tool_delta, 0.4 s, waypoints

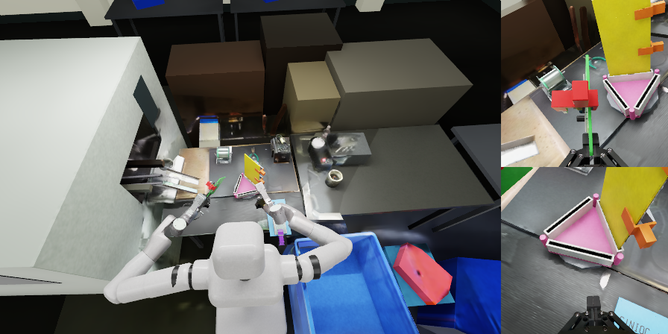R 30 1205 528, -34 71 61, 87 -1 50, 0. L -254 1127 527, 42 37 83, 80 29 -53, 4. Camera 1330, -1 85 53, 100 2 0

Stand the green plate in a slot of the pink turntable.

R500500500 L542494537502484486496
